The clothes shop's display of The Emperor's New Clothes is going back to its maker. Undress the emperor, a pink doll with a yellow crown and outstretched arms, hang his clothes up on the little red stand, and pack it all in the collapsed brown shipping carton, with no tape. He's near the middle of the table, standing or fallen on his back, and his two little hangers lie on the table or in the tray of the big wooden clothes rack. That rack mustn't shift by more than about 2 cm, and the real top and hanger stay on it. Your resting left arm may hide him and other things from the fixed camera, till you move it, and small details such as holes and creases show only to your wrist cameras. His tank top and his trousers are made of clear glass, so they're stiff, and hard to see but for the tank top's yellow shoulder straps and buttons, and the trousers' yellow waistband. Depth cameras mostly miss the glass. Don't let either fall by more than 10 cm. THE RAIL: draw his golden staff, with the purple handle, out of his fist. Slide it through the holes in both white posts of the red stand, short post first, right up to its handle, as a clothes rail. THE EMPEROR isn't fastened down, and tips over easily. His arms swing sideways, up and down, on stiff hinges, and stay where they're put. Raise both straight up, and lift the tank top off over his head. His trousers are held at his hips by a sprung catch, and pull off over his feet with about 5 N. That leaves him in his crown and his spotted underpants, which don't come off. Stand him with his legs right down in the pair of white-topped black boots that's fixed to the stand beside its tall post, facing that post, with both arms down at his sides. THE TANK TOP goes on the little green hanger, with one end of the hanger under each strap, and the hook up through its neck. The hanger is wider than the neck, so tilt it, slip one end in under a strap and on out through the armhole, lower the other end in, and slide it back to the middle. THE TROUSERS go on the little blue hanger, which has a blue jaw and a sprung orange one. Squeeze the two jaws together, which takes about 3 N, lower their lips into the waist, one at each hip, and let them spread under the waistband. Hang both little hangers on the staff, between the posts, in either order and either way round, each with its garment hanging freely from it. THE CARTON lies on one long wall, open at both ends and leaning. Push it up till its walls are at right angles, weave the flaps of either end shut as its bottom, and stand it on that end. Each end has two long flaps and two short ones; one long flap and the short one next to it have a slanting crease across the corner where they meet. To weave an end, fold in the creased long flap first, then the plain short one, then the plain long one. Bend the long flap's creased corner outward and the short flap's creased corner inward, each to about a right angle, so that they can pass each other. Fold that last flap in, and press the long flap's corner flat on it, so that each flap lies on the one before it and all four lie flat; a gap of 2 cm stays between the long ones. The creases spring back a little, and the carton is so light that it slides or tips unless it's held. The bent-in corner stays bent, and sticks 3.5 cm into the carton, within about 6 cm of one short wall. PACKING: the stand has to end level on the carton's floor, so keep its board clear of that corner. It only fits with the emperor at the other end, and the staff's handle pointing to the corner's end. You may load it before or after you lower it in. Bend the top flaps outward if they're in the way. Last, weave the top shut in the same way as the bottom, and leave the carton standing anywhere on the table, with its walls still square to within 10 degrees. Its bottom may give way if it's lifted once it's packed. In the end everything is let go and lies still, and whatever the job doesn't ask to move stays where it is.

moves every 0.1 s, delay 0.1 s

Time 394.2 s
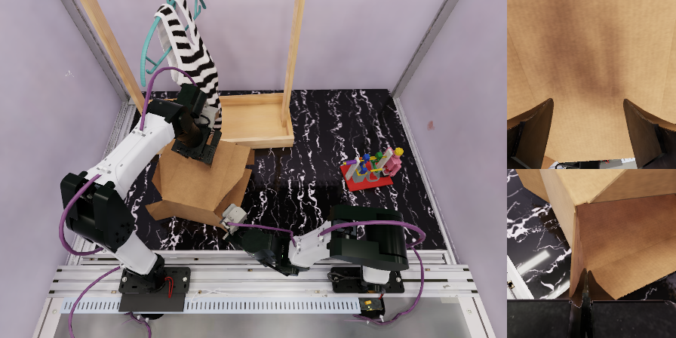C559 R474693323424525560562499579003 L458670365511594533594501466077

L499512498
L498513496
L497516494
L497517494
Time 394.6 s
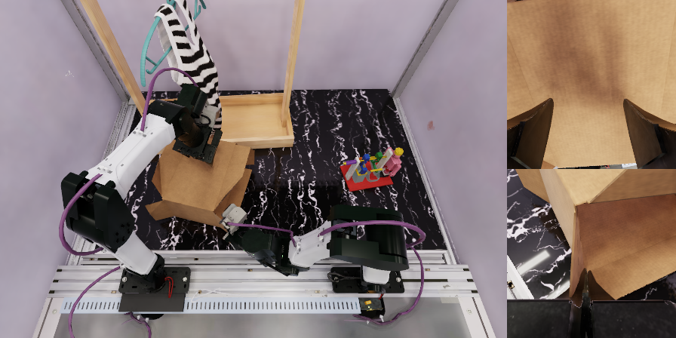C559 R474693323424525560562499579003 L459671366511593535594501466077

L497515494
L497515494
L497516494
L500500500500500500500
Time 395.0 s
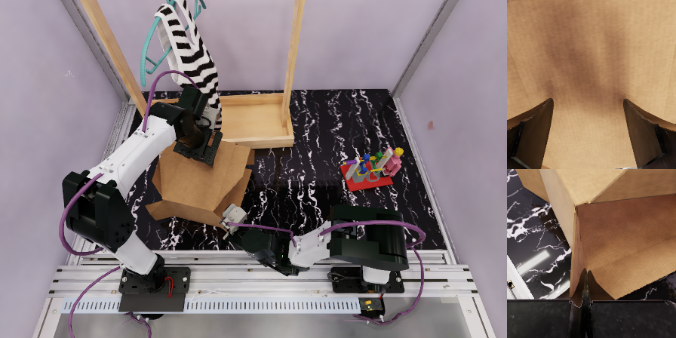C559 R474693323424525560562499578003 L459673366512593534594501466077

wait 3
L499503500
L499506499
L499506499
L499505499
L499505499
L499506499
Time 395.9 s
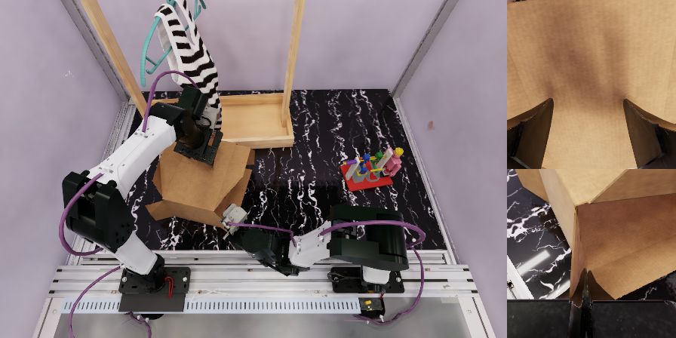C559 R474693323424525560562499578003 L459673367512593535594501466077

L499506498
L499506498
L499506498
L499506498
L499506498
L499506498
L498506497
L498506497
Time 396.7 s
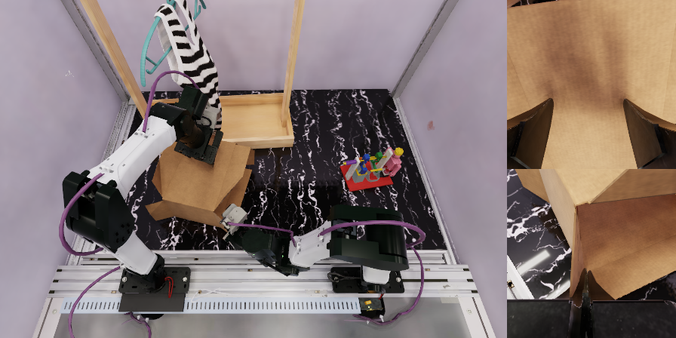C559 R474693323424525560562499578003 L459673367512593536594501466077

L498506497
L498505496
L498505496
L498505496
L498505496
L498505497
R500500501500495500498 L498505497
R501499502500490500498 L498505496
R502500503500483500498 L498505496
R504500502500478500498 L498505496
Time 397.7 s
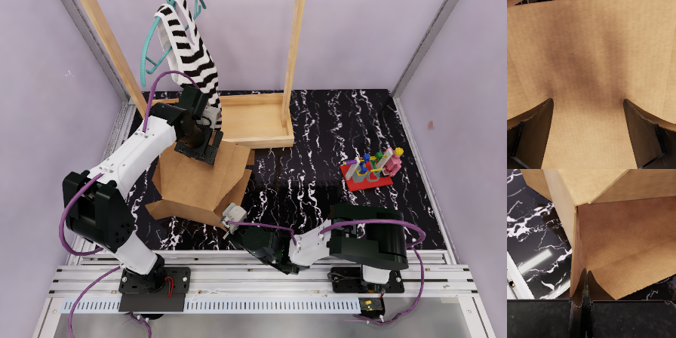C559 R474693324422525557558499581003 L459673367512592536594501466077

R504499501499474500498 L498505495
R505500500499473500498 L498505495
R504500500499472500498 L497506494
R505500498500471501498 L497506493497500501500
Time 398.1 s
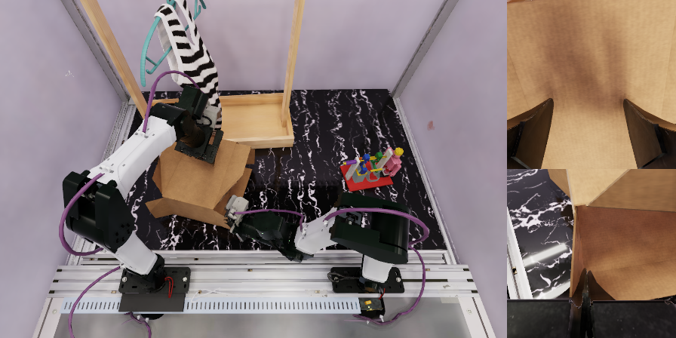C559 R474693326411525537539501592003 L460673368513592537594501466077

R504500495500476501498 L497506492496500501500
R503500494500480500498 L496506492496500501500
R501500493500487500522 L496506491496500502500
R499500493500491500522 L496506491496500502500
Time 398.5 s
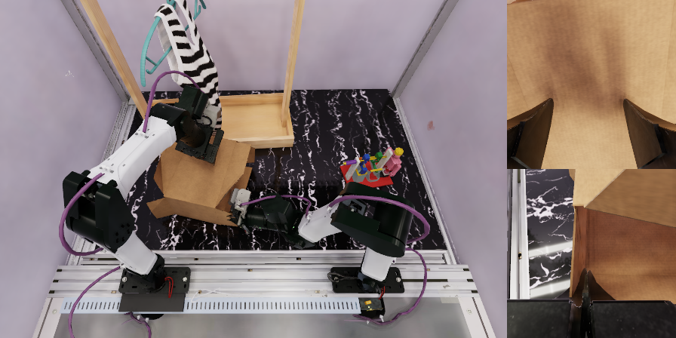C559 R475693327405525520521501598003 L460673369513592538594500466077

R498500493499494500519 L496505491496500502500
R499500495499496500500 L496505491496500502500
R499501497498498500500 L496505491496500502500
R500501498 L496505491496500502500
